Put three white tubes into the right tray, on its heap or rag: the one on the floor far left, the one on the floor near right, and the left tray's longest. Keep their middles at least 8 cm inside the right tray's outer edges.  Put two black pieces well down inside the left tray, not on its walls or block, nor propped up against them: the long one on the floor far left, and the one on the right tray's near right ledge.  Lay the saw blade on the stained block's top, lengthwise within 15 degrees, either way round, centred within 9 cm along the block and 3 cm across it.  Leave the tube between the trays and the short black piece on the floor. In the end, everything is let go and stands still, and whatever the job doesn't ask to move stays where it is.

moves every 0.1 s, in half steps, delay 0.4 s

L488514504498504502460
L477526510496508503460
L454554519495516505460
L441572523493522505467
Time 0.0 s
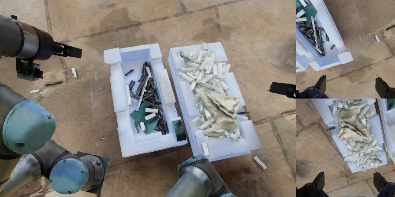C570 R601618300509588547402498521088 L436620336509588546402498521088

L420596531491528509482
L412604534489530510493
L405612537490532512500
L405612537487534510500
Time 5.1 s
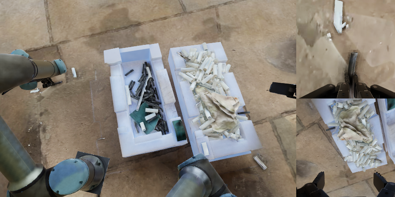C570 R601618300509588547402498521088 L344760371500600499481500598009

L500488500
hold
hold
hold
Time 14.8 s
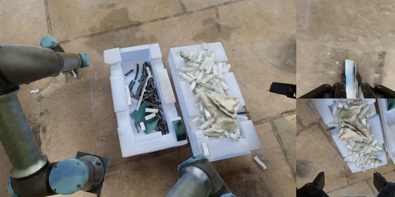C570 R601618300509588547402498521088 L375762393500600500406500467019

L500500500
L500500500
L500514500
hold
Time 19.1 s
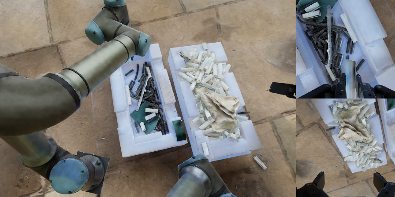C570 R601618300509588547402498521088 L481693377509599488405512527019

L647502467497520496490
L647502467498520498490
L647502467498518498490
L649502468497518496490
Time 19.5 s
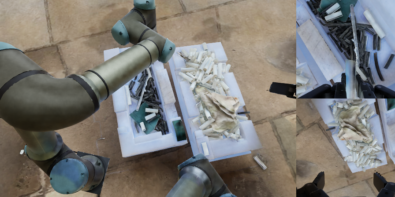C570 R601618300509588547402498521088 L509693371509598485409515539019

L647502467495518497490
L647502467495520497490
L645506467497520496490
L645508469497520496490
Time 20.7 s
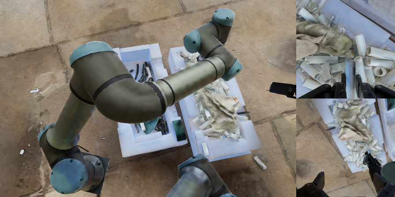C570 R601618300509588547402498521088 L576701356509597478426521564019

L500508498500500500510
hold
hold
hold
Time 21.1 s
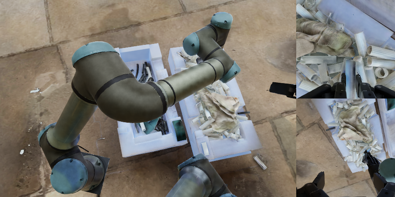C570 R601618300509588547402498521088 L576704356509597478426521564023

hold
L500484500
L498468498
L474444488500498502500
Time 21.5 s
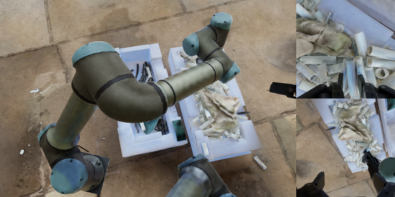C570 R601618300509588547402498521088 L576704356509597478426521564029

L450430478501494504500
L405450460503486506500
L379478452503482508500
L360498445505480507500
L364498446505480507500
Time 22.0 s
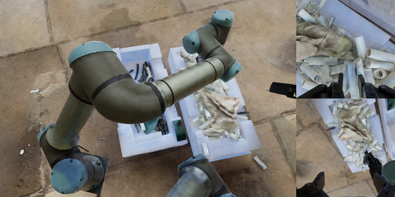C570 R601618300509588547402498521088 L574699355508597478425520563029

L362500445505480507500
L364500446504480510500
L362500447504480510500
L362500447505480507500
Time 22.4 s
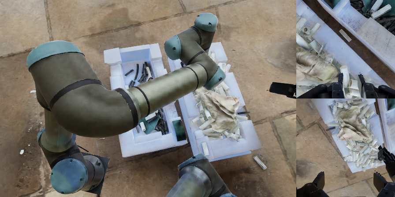C570 R601618300509588547402498521088 L552695346505598481418516555029

L362500445505480507500
L364500444505480507500
L366510446504480510500
L366522446506478509500
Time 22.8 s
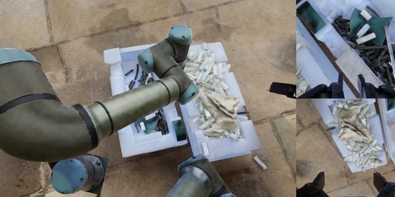C570 R601618300509588547402498521088 L526695335502599483411509544029

L390562457503484508500
L412594465503488504500
L453612483
L476606492
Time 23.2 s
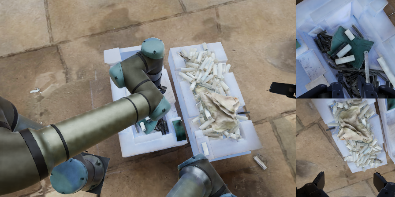C570 R601618300509588547402498521088 L501697325498599486406503533029

L496578501
L496554501
L498524500
L498512500
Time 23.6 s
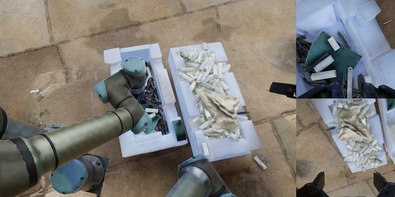C570 R601618300509588547402498521088 L487713319497599487403501526029

hold
hold
hold
hold
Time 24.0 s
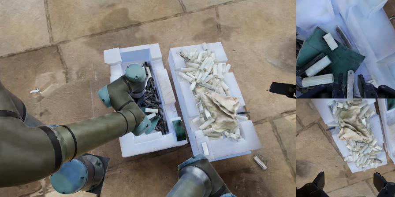C570 R601618300509588547402498521088 L487722319497599487403500526029

L498516502
L498532502
L498540500
L498536498
L498524498
L498518500
L500510500
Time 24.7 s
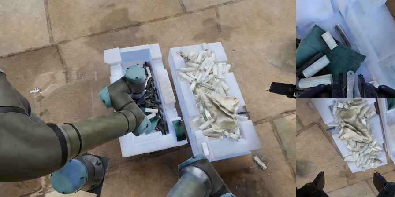C570 R601618300509588547402498521088 L487726319497599487403500526029

L500508500
L500502498500500500471
L500502500500500500471
L500500500500500500473
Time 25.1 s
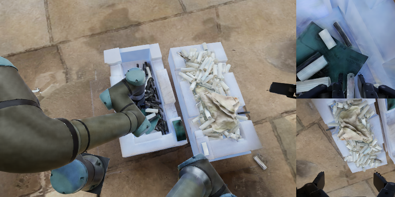C570 R601618300509588547402498521088 L487730319497599487403500526029

L500500500500500500488
L500500500500500500488
L500500500500500500488
L500486500
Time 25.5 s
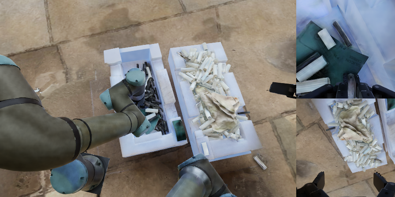C570 R601618300509588547402498521088 L486731319497599487403500526013

L500472500
L500448500
L502438502
L502444502
L502458502
L500478500
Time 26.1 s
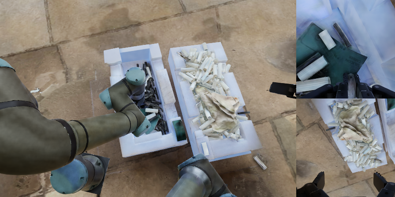C570 R601618300509588547402498521088 L486728319497599487403500526013

L502488500
hold
hold
L506480501502496500490
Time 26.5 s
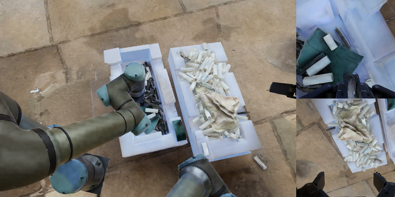C570 R601618300509588547402498521088 L486719319497599487403500526013

L512464502502492500490
L537434506506480501490
L558418507506472501490
L601422508510462500490
L625442509510458498490
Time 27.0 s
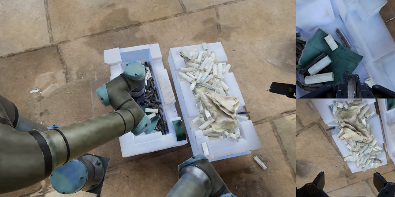C570 R601618300509588547402498521088 L487717319497599488403500525013

L649474509510458498490
L649494509508460499490
L627526506506468501490
L602546504506474501490
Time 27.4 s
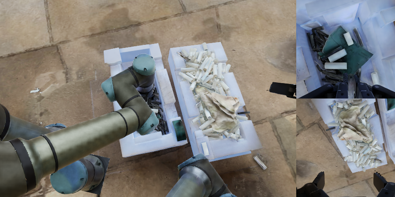C570 R601618300509588547402498521088 L500704320499600492400499506013

L553554502502486502490
L526546500
L502532500
L500524500
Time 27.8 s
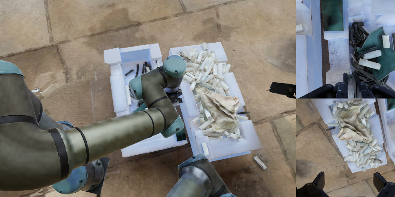C570 R601618300509588547402498521088 L525704322500600497402500482013

L500512500500500500520
L500508500500500500520
L500504500500500500520
L498502500500500500510
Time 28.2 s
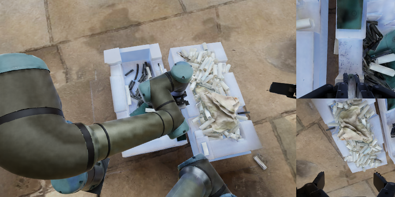C570 R601618300509588547402498521088 L530712322500600498402500478013

L500502498
L500502498
L500500500
hold
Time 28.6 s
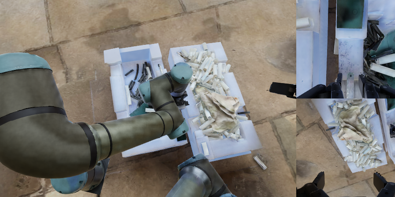C570 R601618300509588547402498521088 L530713322500600498402500478033

hold
L498482500
L498464500
L472444517499500506490
L448440530496502515490
L405460555496502527491
L385486565495502535500
L366504574494500539500
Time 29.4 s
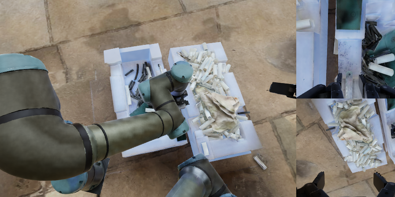C570 R601618300509588547402498521088 L529709322499600498402499478033

L368506573492502540500
L368510573492502540500
L367514571492502540500
L385552556492500538500
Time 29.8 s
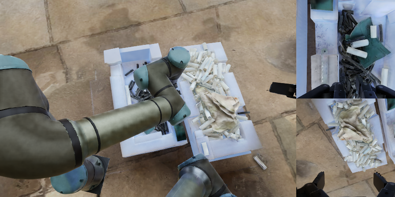C570 R601618300509588547402498521088 L512703332482598495404481479023

L404586544491502536500
L440608518492502528500
L464604506495500519500
L485580496498500510500
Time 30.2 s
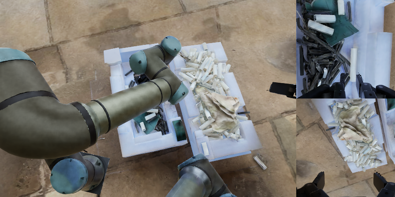C570 R601618300509588547402498521088 L488705345458590491412457482023

L490558498497500509500
L496526499
L498512498
L500500500
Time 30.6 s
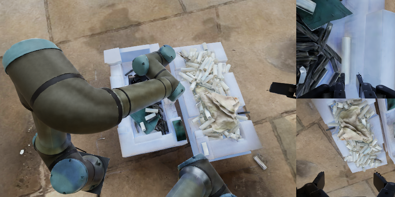C570 R601618300509588547402498521088 L477723349444582487420442484023

hold
L490514498
L481528495
L475534494
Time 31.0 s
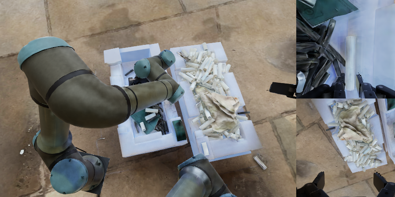C570 R601618300509588547402498521088 L476728348442580486421440485023

L477530496
L483522497
L487518496
L493510497
L494506499
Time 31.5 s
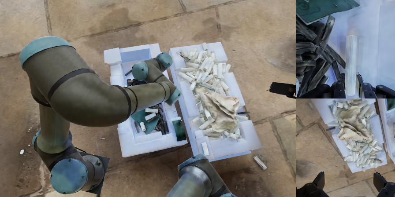C570 R601618300509588547402498521088 L473732348442580487421440485023

L496504499500500500478
L496504499500500500478
L496504499498500500479
L498500498498500500482
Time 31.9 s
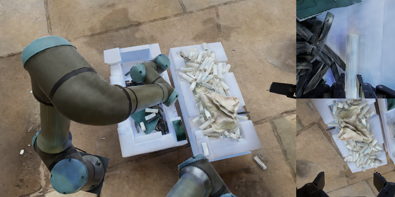C570 R601618300509588547402498521088 L471735347442580487421440485023

L498500498498500500482
L498500498500498502482
L506482501
L514466502
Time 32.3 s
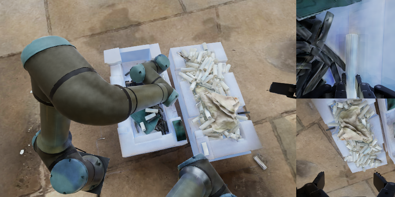C570 R601618300509588547402498521088 L471735347442580487421440485018

L525440504
L529428506
L523430506
L513446504
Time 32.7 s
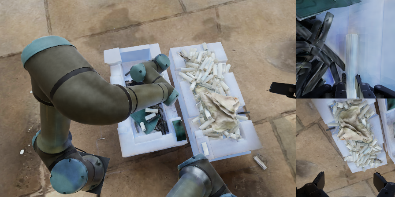C570 R601618300509588547402498521088 L471734347441580486422440484018

L504470501
L504486499
hold
hold
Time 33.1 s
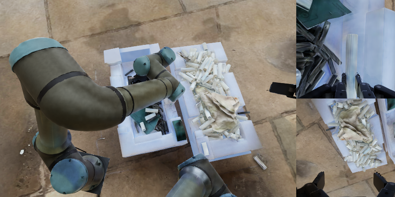C570 R601618300509588547402498521088 L475722348441580486422440484018

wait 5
L507486503501502496490
L515472506501504492490
L532444511503506483490
L543426514505508479490
L570410519506512473490
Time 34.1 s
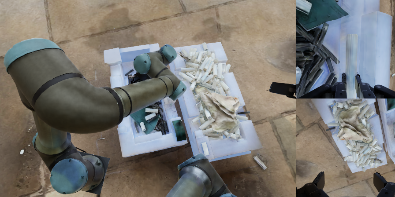C570 R601618300509588547402498521088 L476719348441580486422440484018

L589410526507514469490
L614426533501522469490
L623442535496530476490
L633470538493534483490
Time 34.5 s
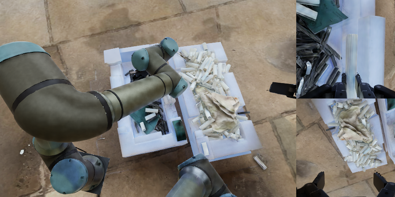C570 R601618300509588547402498521088 L482709350450586490415449486018

L635488537494534485490
L638500539493532483490
L638502539493532483490
L638504539494532485490
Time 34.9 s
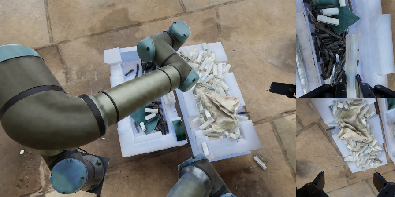C570 R601618300509588547402498521088 L503695356465594497406465500018

L638504539494532485490
L638504539492532485490
L637504537492530485490
L637506537494532485490
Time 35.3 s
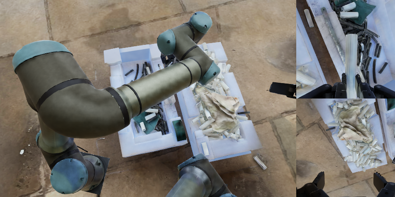C570 R601618300509588547402498521088 L528694363475597499405476520018

L638504539493532483490
L633508538493532483490
L633512536494532485490
L601536527494524489490
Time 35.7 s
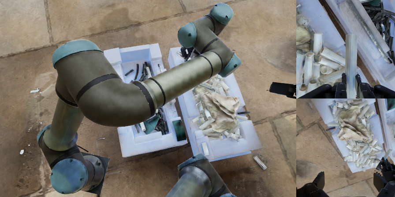C570 R601618300509588547402498521088 L554693371485599499409486540018

L572558519495516493490
L530562509498506498490
L515550506
L500534500
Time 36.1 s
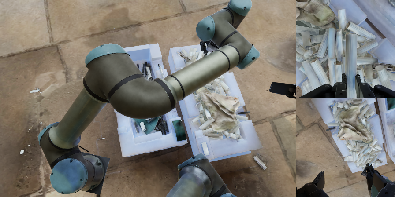C570 R601618300509588547402498521088 L579694378495600498418498557018

L500528500
L498518500500500500514
L498514500500500500512
L498510500498500500512
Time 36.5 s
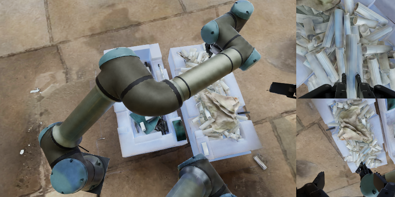C570 R601618300509588547402498521088 L586702379498600497421500561018

hold
hold
L496508501
L496508501
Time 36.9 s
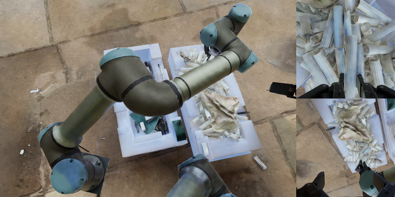C570 R601618300509588547402498521088 L586705379498600496421500561028

L498506500
hold
hold
hold
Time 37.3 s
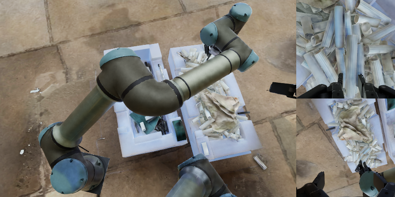C570 R601618300509588547402498521088 L586705379498600496421501561030

hold
hold
hold
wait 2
R509512493498496500460 L498482500
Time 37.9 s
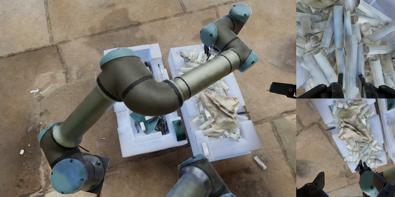C570 R601618300509588547402498521088 L586705379498600496421501561030

R520524483496492499460 L498464500
R539550466490484498460 L473434496502498500500
R552566455487480496476 L450414494
R568586441483474497491 L401422487502492500500
R577596433481470497500 L374442483500490500500
R582604426479468497500 L351458479500488500500
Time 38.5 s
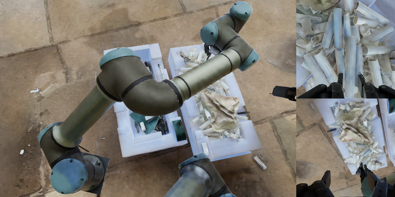C570 R604621298508588546402499518061 L585702379497600496421500561030

R582604428479468495500 L353456479502490498500
R582604428479468495500 L353458479502490498500
R584604428479468495500 L353458479502488500500
R584604428481468497500 L353460479502488500500
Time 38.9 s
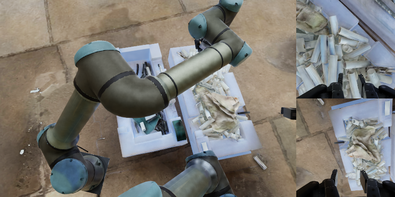C570 R616636287503593537400503501044 L567690377497600496418500558030

R584604428481468495500 L353460479502488500500
R582604428479468495500 L353460479502490498500
R582604426479468495500 L353460479502490500500
R578606429479468497500 L351460479502490500500
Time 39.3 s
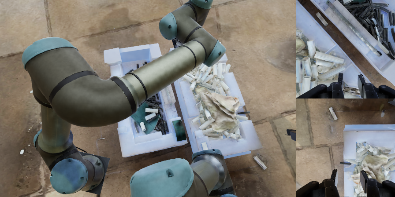C570 R631655274499597525402504480044 L540684373498600496414500552030

R576610431479468497500 L353460479502488500500
R564622443481470497500 L351462479502488498500
R555630451483474497500 L353462477502490500500
R535638468491486497500 L353462477500490500500
